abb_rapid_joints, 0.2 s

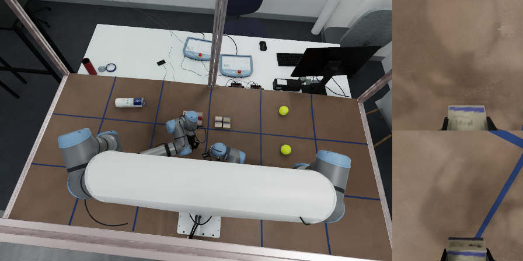R joints 19 -55 100 -85 90 234, 380 -39 71, 24 12 -96, -41 91 1, 52. L joints -35 -135 -85 -77 -131 -53, 400 116 64, -36 5 -93, -8 -100 -2, 52. Camera -162 29 1573, 43 3 -90, 9 -100 1
T_ROB_R: MoveAbsJ [19.4,-54.7,100.1,-84.5,90.0,233.6], vmax, fine, tool0;
T_ROB_R: g_MoveTo 51.9;
T_ROB_L: MoveAbsJ [-34.6,-134.6,-85.3,-76.7,-130.7,-53.1], vmax, fine, tool0;
T_ROB_L: g_MoveTo 52.3;

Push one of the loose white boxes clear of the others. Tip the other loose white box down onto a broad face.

T_ROB_R: MoveAbsJ [19.8,-55.3,100.0,-89.4,88.0,253.8], vmax, fine, tool0;
T_ROB_R: g_MoveTo 11.7;
T_ROB_L: MoveAbsJ [-22.6,-122.2,-101.7,-94.9,-96.6,-73.2], vmax, fine, tool0;
T_ROB_L: g_MoveTo 12.9;
